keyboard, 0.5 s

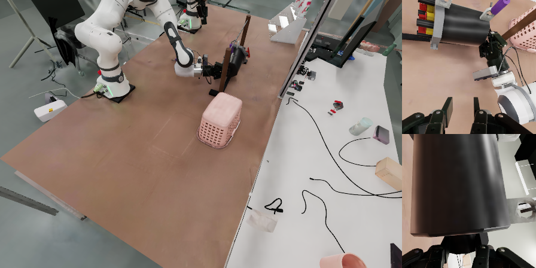R 222 746 1054, 100 -5 -3, -5 -99 -16, 37. L 52 549 1285, 21 87 -44, -39 -34 -86, 32. Camera 871, 5 81 58, 100 -6 0

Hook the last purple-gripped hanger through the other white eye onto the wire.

R> a1 f1 w1 x37 L> a41 f32 w29 i6 q11 j16 x1
